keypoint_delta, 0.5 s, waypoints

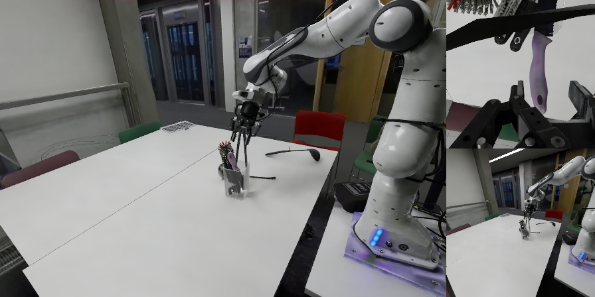R 53 355 850, -35 86 -38, 87 14 -48, 55. Camera 657, -2 41 91, 100 5 0

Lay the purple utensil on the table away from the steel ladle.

R466570459505501499495498499
